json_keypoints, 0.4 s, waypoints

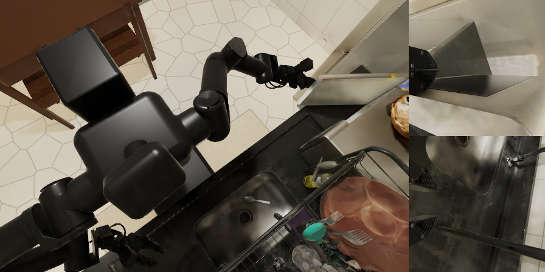R 253 -205 173, 68 32 -67, 42 -91 0, 36. L 26 880 179, 50 75 -43, 82 -57 -4, 0. Camera 198 63 1181, -25 17 -95, 57 82 0
{"right": {"points": [171.8, -242.7, 253.3, 240.9, -179.2, 173.4, 264.7, -230.3, 173.3]}, "left": {"points": [-34.9, 789.7, 230.6, 33.9, 873.9, 178.8, 17.5, 885.3, 179.5]}}

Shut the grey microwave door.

{"right": {"points": [172.0, -242.8, 253.3, 241.0, -179.2, 173.4, 264.9, -230.4, 173.2]}, "left": {"points": [-2.7, 764.4, 228.3, 69.0, 845.6, 175.8, 53.1, 857.7, 176.5]}}
